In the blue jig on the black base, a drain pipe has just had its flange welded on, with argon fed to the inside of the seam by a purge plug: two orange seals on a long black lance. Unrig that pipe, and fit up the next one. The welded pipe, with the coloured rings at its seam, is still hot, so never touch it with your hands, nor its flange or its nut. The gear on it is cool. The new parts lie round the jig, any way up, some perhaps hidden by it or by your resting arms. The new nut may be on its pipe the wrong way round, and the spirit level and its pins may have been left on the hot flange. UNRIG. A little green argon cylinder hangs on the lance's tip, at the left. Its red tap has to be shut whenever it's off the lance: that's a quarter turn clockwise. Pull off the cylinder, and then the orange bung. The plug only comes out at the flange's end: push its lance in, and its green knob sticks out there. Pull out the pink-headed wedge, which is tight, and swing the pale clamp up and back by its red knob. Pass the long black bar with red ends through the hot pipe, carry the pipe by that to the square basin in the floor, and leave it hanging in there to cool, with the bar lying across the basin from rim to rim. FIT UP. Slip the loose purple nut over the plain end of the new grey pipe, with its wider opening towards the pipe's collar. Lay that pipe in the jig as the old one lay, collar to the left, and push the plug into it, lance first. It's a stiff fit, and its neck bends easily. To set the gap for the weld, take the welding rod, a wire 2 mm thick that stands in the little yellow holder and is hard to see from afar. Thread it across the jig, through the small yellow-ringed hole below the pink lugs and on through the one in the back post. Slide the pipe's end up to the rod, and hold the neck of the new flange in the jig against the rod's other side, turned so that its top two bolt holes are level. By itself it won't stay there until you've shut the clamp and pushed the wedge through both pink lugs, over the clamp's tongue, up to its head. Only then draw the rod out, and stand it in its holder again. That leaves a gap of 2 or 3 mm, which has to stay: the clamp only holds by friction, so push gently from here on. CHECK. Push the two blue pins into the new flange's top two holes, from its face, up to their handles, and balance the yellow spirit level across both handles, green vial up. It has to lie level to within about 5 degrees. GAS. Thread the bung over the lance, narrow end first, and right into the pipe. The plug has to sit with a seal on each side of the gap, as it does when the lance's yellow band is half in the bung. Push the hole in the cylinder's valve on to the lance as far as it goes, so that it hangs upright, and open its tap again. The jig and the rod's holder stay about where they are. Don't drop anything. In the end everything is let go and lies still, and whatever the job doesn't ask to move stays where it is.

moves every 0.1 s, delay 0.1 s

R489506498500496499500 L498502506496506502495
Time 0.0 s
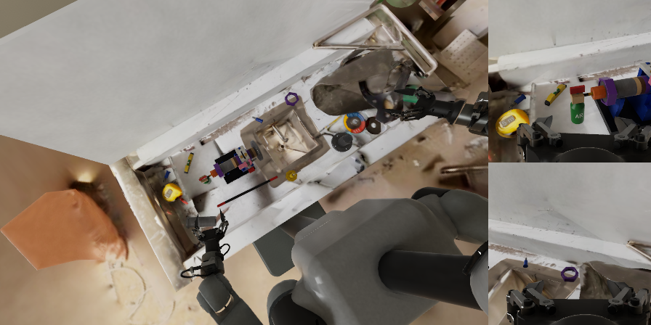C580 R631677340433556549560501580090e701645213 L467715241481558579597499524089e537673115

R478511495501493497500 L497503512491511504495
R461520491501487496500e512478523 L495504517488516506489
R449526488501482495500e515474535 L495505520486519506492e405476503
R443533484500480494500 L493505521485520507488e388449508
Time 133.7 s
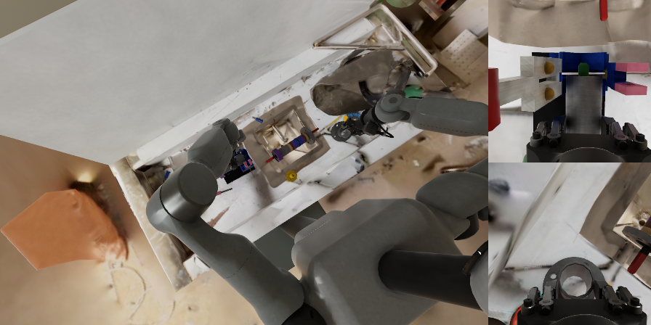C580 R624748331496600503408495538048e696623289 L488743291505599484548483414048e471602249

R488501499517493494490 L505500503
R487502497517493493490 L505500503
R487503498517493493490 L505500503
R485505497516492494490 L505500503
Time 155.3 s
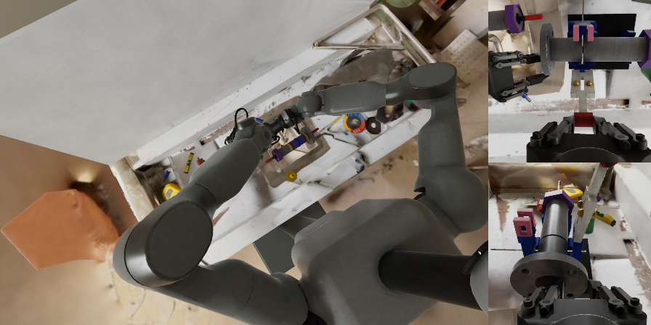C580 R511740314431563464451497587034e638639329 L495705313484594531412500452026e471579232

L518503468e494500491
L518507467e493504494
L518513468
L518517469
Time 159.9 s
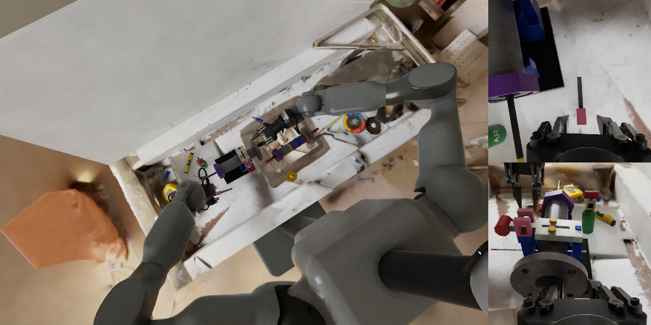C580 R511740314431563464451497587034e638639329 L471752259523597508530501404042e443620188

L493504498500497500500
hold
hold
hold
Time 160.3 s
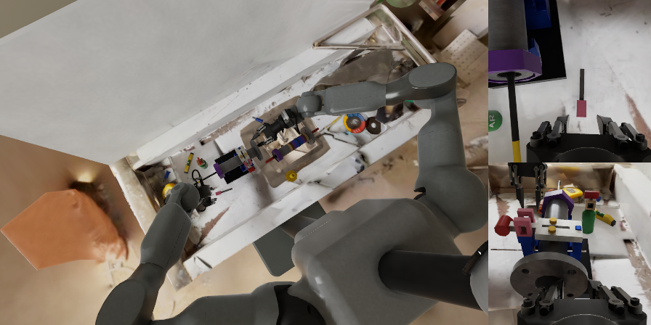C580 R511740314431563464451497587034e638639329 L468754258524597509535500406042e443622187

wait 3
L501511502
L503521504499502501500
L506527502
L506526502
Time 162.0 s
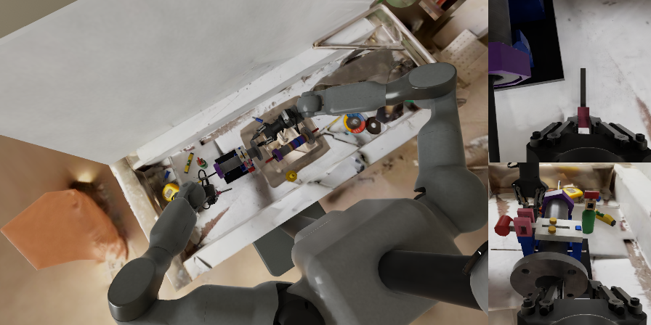C580 R511740314431563464451497587034e638639329 L470766259524597508533500405016e443627196

L502461503500499500490
L506451504500497500490
L510443507501497500490
L511440508501497499490
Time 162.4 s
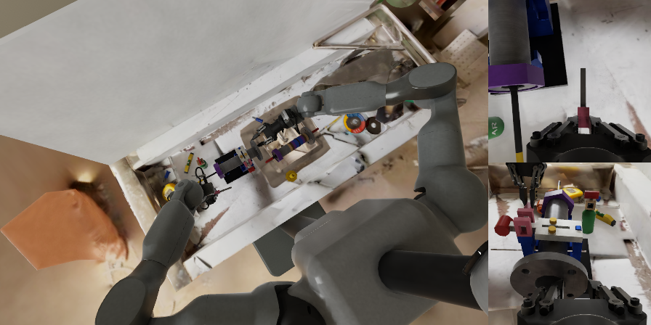C580 R511740314431563464451497587034e638639329 L471749260523597508536499407016e443620188

L512449513501497499490
L512459517501497500490
L516476524500496500490
L518487531501495500490
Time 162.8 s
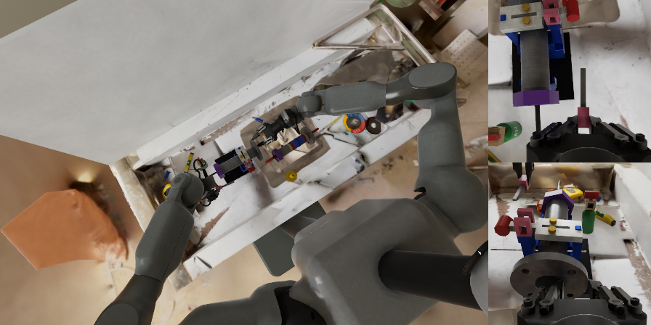C580 R511740314431563464451497587034e638639329 L476731265523597510541499409016e444614184

L518498531501495500490
L516502530500495500490
L512503520499497500490
L508501511
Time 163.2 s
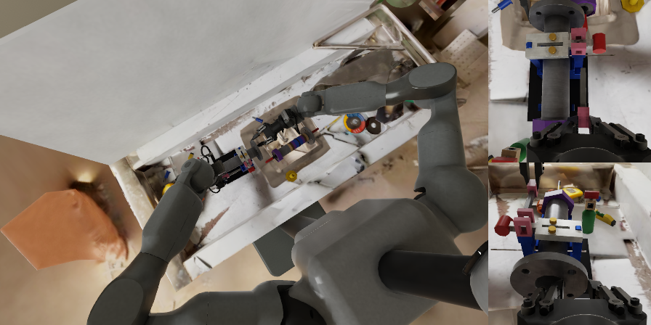C580 R511740314431563464451497587034e638639329 L483729276522597512547500412016e444614194

L505501505e502492510
L505500504e503490510
hold
hold
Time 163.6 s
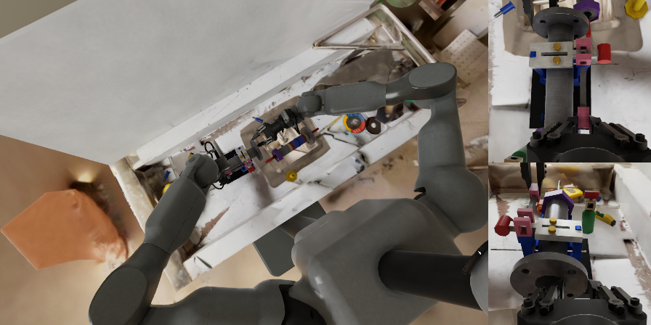C580 R511740314431563464451497587034e638639329 L486729279522597512548500412016e444612199

hold
hold
L502501501501500497490
L505501502501500495490
L504502502500500497490
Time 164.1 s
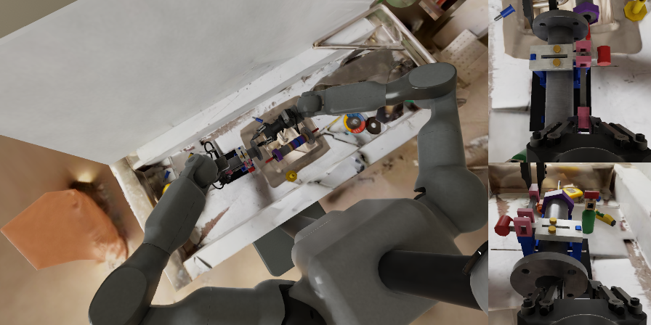C580 R511740314431563464451497587034e638639329 L486729280525596513548499412016e444612200

L505500503
L506498503e502492507
L505497502e503490507
L504497502
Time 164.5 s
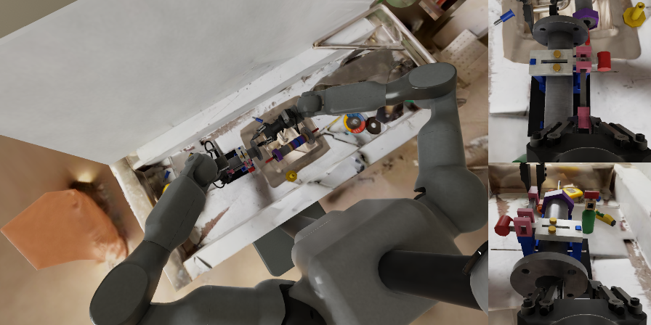C580 R511740314431563464451497587034e638639329 L488729281527596513548498412016e445611201

L505498502
L507499503
L508499504
L509499504e504491511
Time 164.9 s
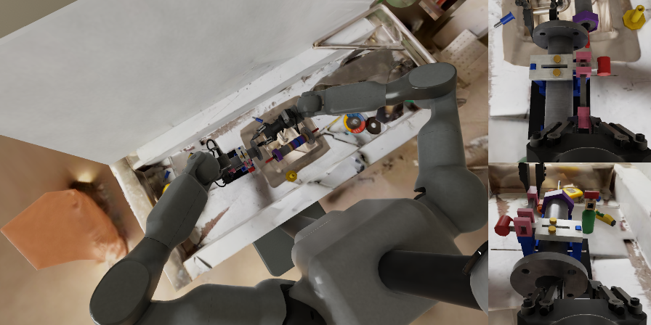C580 R511740314431563464451497587034e638639329 L490728282526596512548498412016e445609203

L509500504e505489512
L507500504
L508501504
L509501504
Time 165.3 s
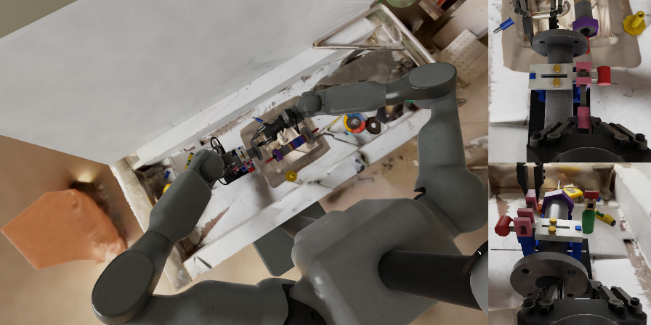C580 R511740314431563464451497587034e638639329 L493728283526596512548498412016e447607208

L511501505e505493512
L512500506e506490514
L511499506
L511499506
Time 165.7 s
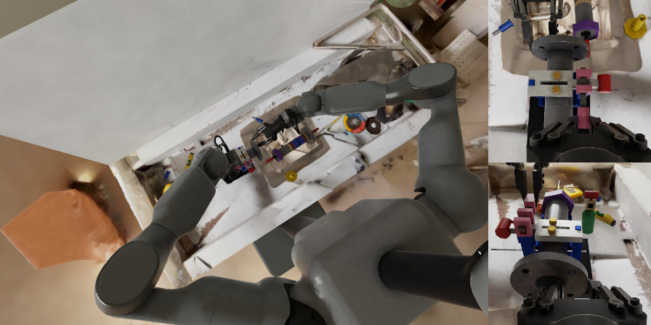C580 R511740314431563464451497587034e638639329 L496729285526596512548498412016e448605212

L511499506
L510499505e506491510
L510498505e507489512
L507498504
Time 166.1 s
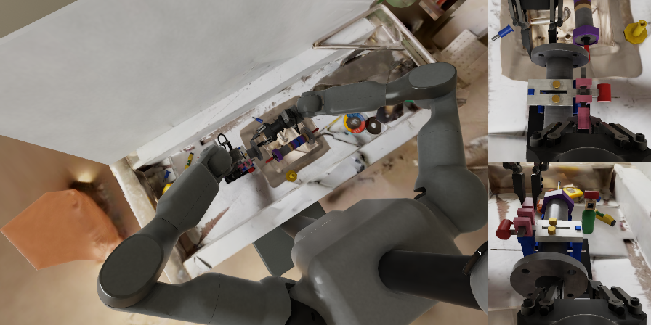C580 R511740314431563464451497587034e638639329 L499729286526596512548498412016e450603215

L509499504
L508499504
L506498503e504493506
L505499502e504493505
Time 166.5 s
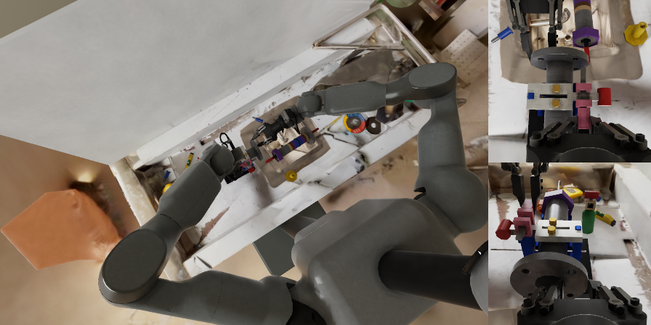C580 R511740314431563464451497587034e638639329 L500729287526596512548498412016e451602217

L503499501
L504499501
L504499501
L504499501
L504499501
L504499501
L504499501
L504499501
L504499501
L504499501
L504499501
R500500500500500500514 L503499501501500499516
R500500500500500500513 L502499501501500499516
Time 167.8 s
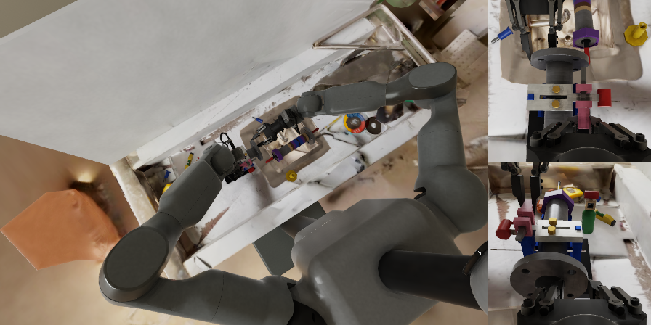C580 R511740314431563464451497587034e638639329 L500729287526596512548498412016e452600218

R500500500500500500511 L501499500500500499513
R502501499 Le502496502
R503501499 L495488497e503487495
R502501500 L489478495
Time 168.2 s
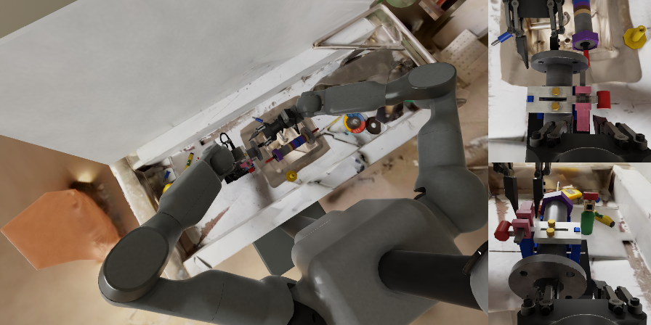C580 R510740315431563464452496587046e638639329 L501729287527595513548498412030e452600218

R502501500 L489474494501502501500
R502501499 L491476493501504501500
R509495503 L499486493502509502496
R516488507 L504495495504515503500
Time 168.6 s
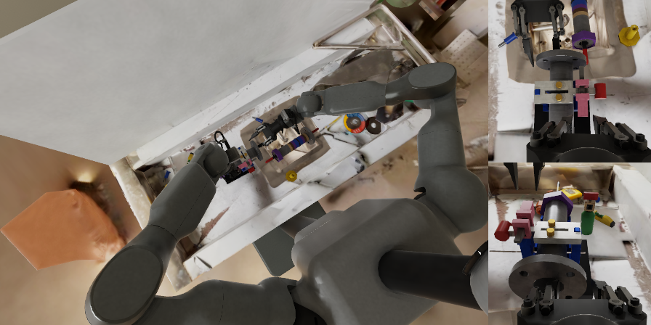C580 R510740315431563464452496587046e638639329 L497719285526596513545499411030e452593212

R524484513501499499500 L510500492505521504495
R529484516501498498500 L510500492506523505500
R538486523503492495500 L511500491505524505500
R546488529505487492500 L511500492506525505500
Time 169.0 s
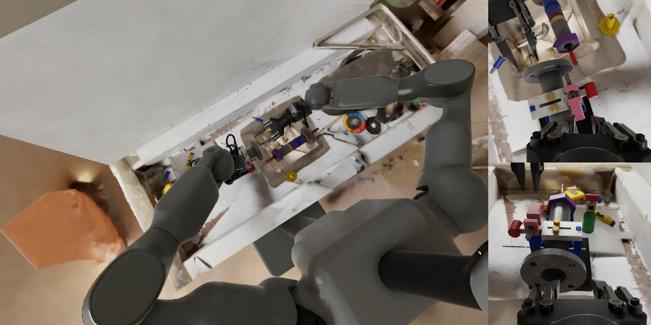C580 R518734318432563462449497586046e644635328 L499718284524596514519509402025e454589212

R548487537506486492500 L511500492506525505500
R548487537506486492500 L511501491506524505500
R539491531505490493500 L511501492506524505500
R529493525504492495500 L511501491506524505500
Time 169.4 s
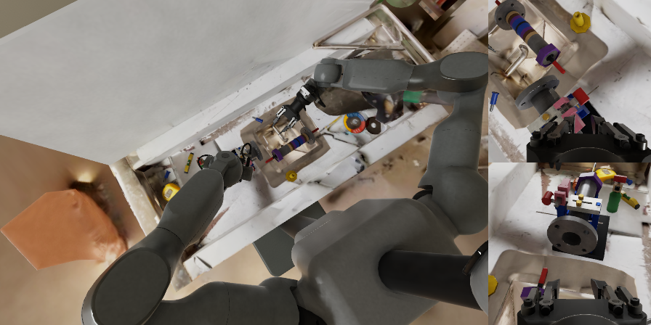C580 R539729329451573453430499572046e647627328 L503718282521597515477520405025e457585213

R517497512502496497500 L511502492506525505500
R506500506 L511504491506525505500
R503501500 L511507491506524505500
R503502500 L511510491505524505500
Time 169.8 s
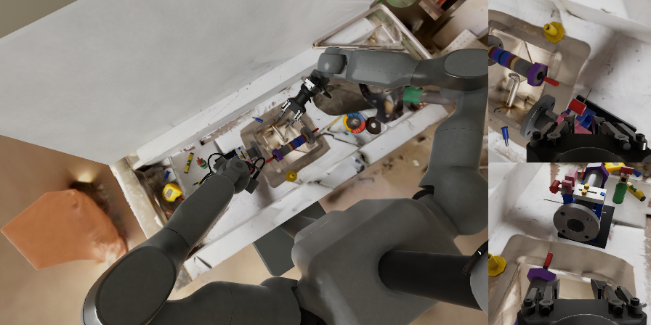C580 R544727334455576453427499568046e647625328 L507719280519596518443526422025e458583215

R502502500 L510518492505522505500
R502501500 L509525492504519504500
R503501500 L508530490503516503500
R503502500 L507531493503513503500
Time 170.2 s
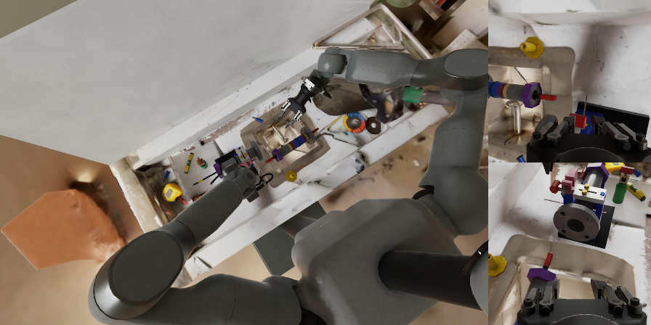C580 R544727334455576453427499568046e647625328 L510726278518596520420526446025e460585220

R503502500 L504520494501507501500
R503501500 L502507497
R502501500
R502502500
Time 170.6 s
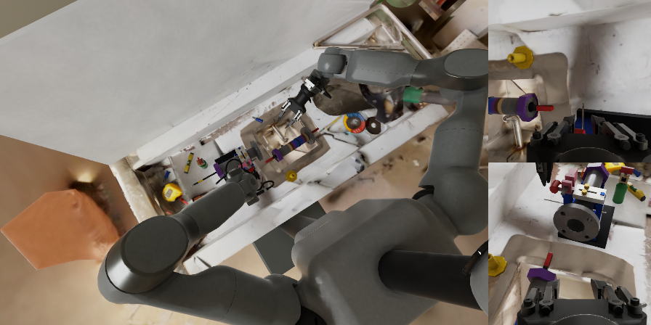C580 R544727334455576453427499568046e647625328 L512732276518596521415526454025e460589225

R503502500
R503501500
R503501500
R502502500
R502502500
R503501500
R503501500
R503502500
R503502500
R503501500 L502511501
R503501500 L504522503
R503502500 L505527504
R503502500 L505527505
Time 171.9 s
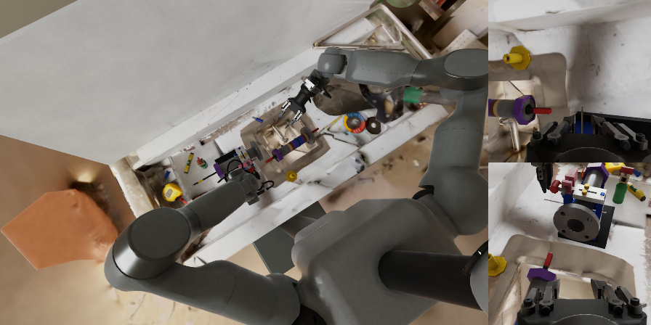C580 R544727334456576453427499568046e647625328 L513738277518596520415526454025e460593229

R503502500 L503519504
R503501500 L502511502
R503501500 L501504503500500500495
R502501500 L501501502500500500495
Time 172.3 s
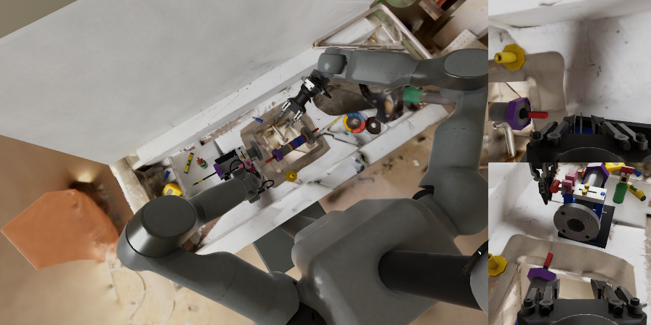C580 R544727334456576453427500568046e647625328 L514745278518596520415526454024e460599234

R502501500 L501500501500500500494
R502501500 L501500500500500500494
R502501500 L501500500500500500494
R502501500 L501500500500500500494
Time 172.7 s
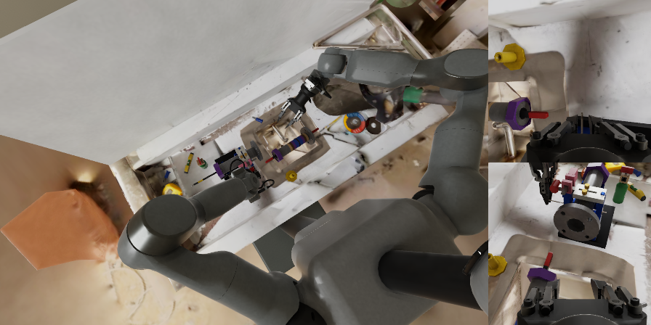C580 R544727334456576453427500568046e647625328 L514745278519596520415526454017e460599234

L500500500500500500494
L500500500500500500495
L500500500500500500495
L500500500500500500495
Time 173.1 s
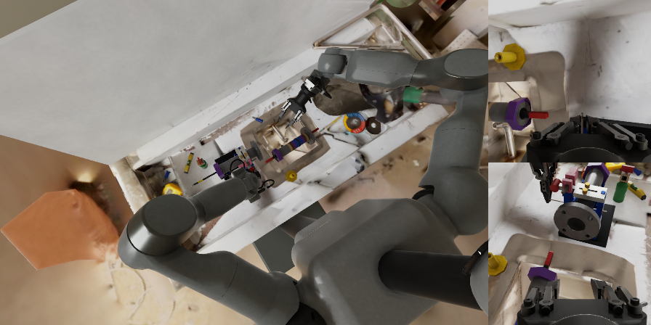C580 R544727334456576453427500568046e647625328 L514745278519596520415526454009e460599234

L500500500500500500495
hold
hold
hold
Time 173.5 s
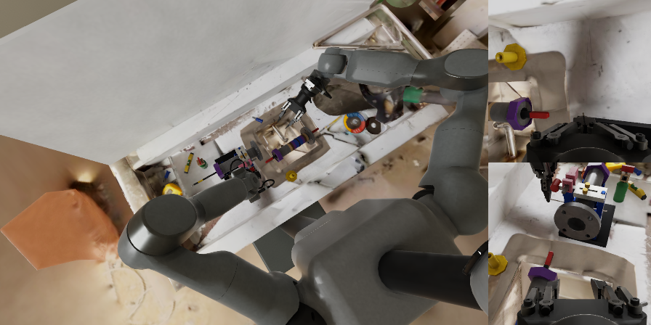C580 R544727334456576453427500568046e647625327 L514745278519596520415526454002e460599234

hold
L503500494
L506500488
L509500483
L509500483
L509500482
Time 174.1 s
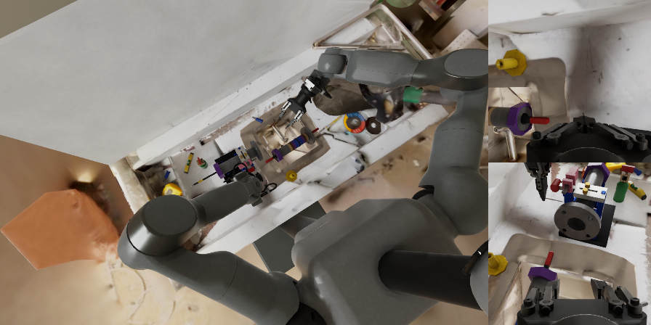C580 R544727334456576453427500568046e647625327 L516745275518596521415526454002e460599234

L509500482
L512501477
L515501472
L518501467
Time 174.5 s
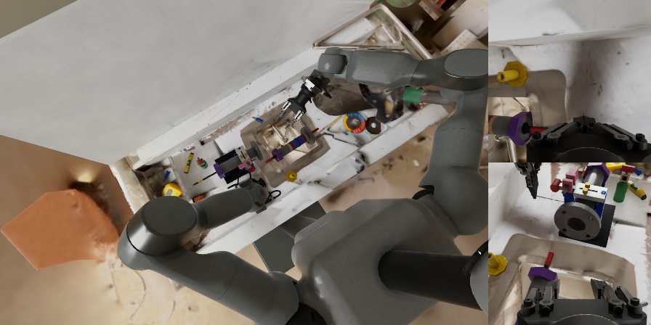C580 R544727334456576453427500568046e647625327 L519745270518596522415526454002e460600234

L518500466e495511499
L518500467e495512499
L518500469
L511500482
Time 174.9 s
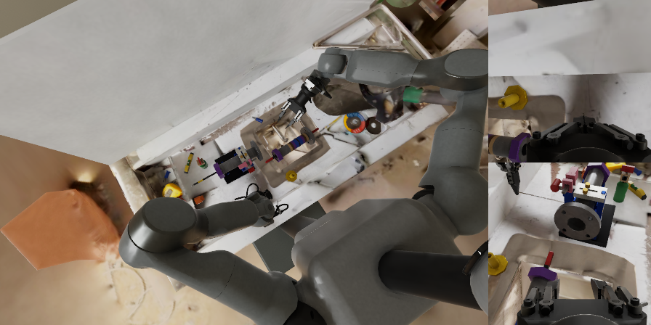C580 R544727334456576453427500568046e647625327 L526745257518596521415526453002e459603234

L505500492
hold
hold
L511492505498496495500
L521484510496493489500
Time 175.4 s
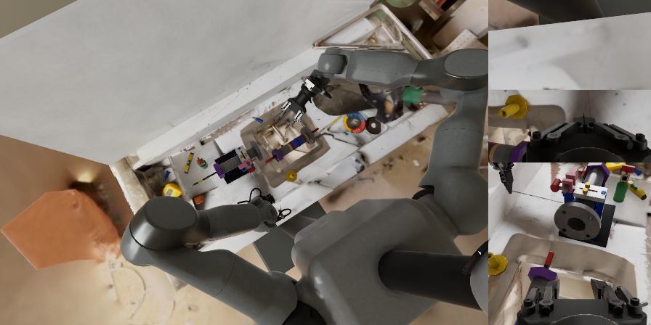C580 R544727334456576453427500568046e647625327 L528745253519596519416526452002e458604234

L531474522495489484500
L535469526493486481500
L538466530494486479500
L538466530494485479500
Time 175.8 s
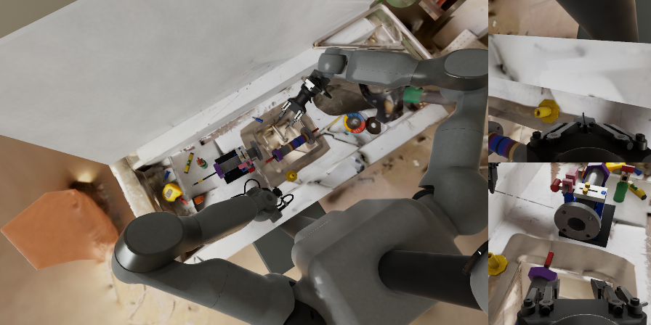C580 R544727334456576453427500568046e647625327 L542735258539591513434538436002e454605226

L538467528493485480500
L538468527493486479500
L532471525494486479500
L527475523493485480500
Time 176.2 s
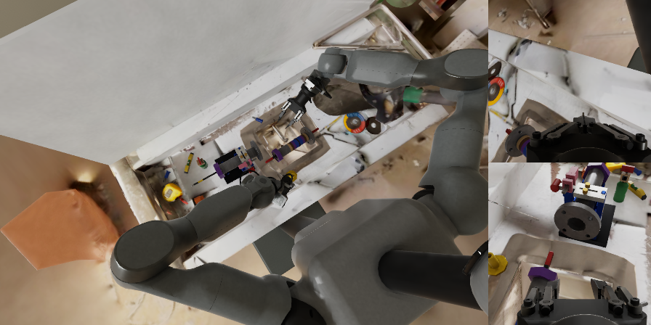C580 R544727334456576453427500568046e647625327 L556723267560579514459545421001e451609222

L521480519492485479500
L516484517492485479500
L508490515492485480500
L505492514492486479500
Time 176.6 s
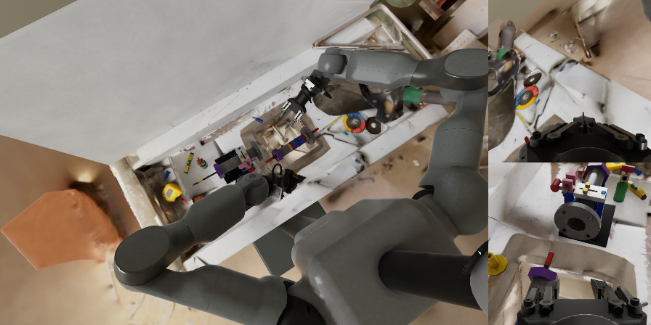C580 R544727334456576453427500568046e647625327 L566713274579557521495541409001e447619217

L500496512492485479500
L497498511492484480500
L496499509491485480500
L495500509491485479500
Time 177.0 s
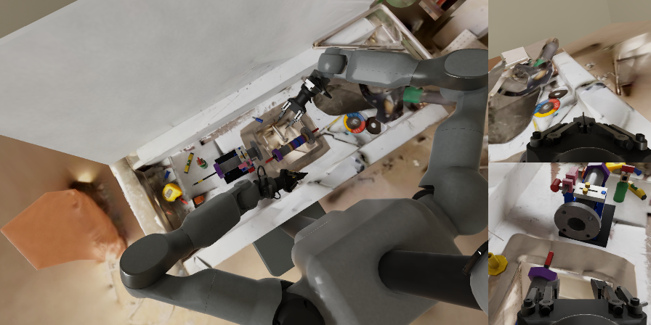C580 R544727334456576453427500568046e647625327 L567711278587537532522529407002e445629211

L493501510492485480500
L494502509492486481500e503516502
L495503507494490486500e503509509
L497508503495494492500
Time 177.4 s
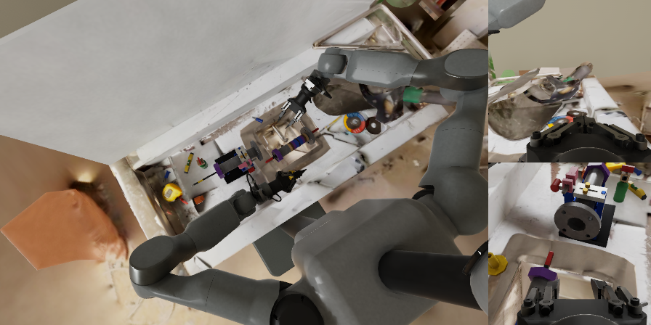C580 R544727334456576453427500568046e647625327 L566710282587515547547507412002e445639207

L497509503498496496500
L499510501
L499507502e502500508
L498502502e501497507
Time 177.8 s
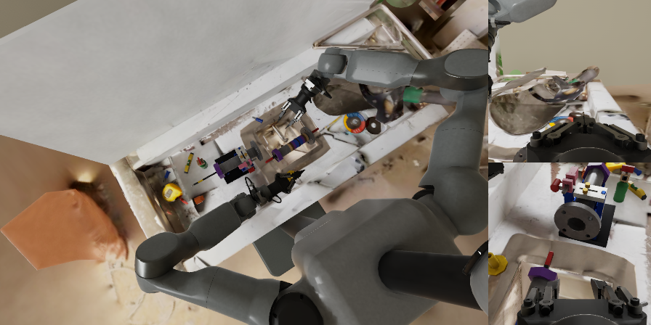C580 R544727334456576453427500568046e647625327 L565714282585510551552500414002e446642209

L498500502
L498499502
L498499502
L498499502
L498499502
L498499502
L499500502
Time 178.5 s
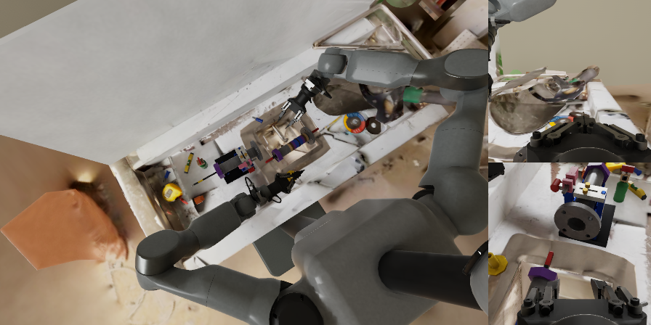C580 R544727334456576453427500568046e647625327 L565714282585511551552500414002e447642211

hold
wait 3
L499503500
L499507500
L499509500
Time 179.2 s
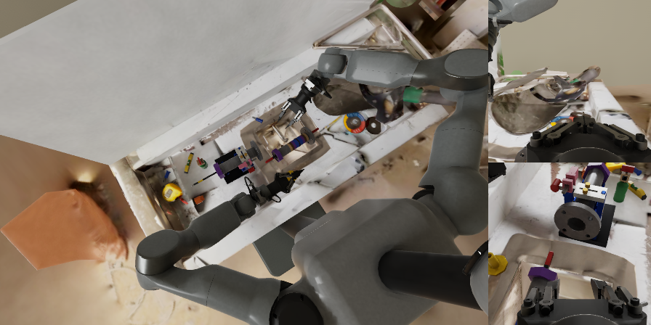C580 R544727334456576453427500568046e647625327 L565715282585510552552500415002e447642211

L500509499
L500509499e503501509
L501509499e503500510
L500510500
